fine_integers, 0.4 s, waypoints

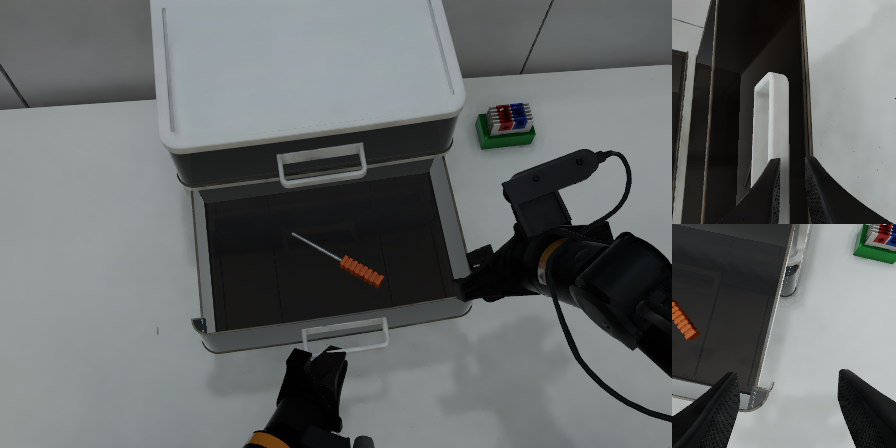R 260 -181 239, 47 14 -87, 29 -96 0, 59. L 178 6 147, 77 -49 -41, -49 -3 -87, 13. Camera 5 23 950, 39 -4 -92, -9 -100 0
25962,-18104,23862,-29358,-4391,-7677,5888,17830,624,14737,-14297,18803,-14293,1311

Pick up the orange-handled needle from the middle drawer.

25816,-8919,23457,-28981,-6015,-6751,5778,17830,624,14737,-14297,18803,-14293,814
